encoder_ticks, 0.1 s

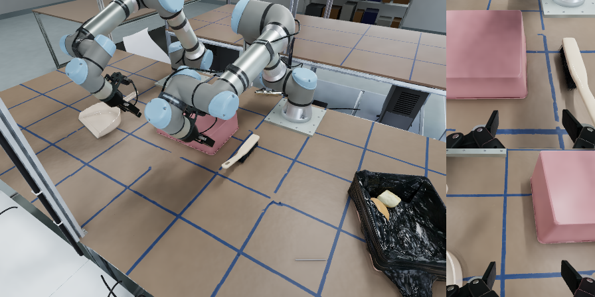R joints 92 -57 75 -76 -87 -177, 540 -201 129, -54 4 -84, 3 100 3, 87. L joints -96 -129 -67 -112 87 -186, 538 166 126, -63 -1 -78, -1 100 0, 87. Camera 1158 643 763, -64 -40 -65, -53 85 0
3099,1400,2901,1179,1060,32,87,954,579,1291,770,3035,-69,87

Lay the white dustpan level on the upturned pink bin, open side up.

2986,1238,3136,955,1044,-21,88,954,579,1291,770,3035,-69,88
